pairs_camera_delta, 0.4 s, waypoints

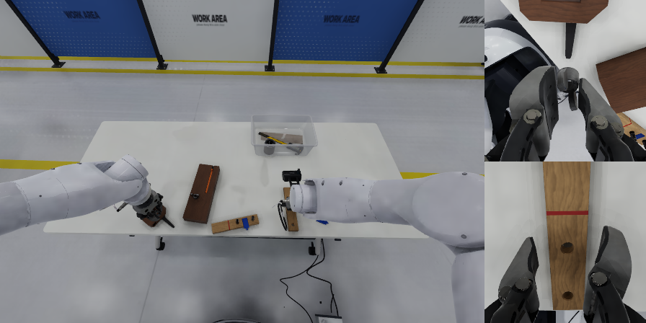R 196 171 812, 0 27 96, 100 0 0, 52. L -301 180 727, 0 56 83, 53 -70 47, 17. Camera 808, -1 -56 -83

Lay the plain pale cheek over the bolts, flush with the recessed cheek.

R: position x=+0 y=+9 z=+24 rotation rx=-0.1 ry=+0.0 rz=-0.2 grip=+1 | L: position x=+0 y=+0 z=+0 rotation rx=+0.1 ry=-0.1 rz=+0.0 grip=-17
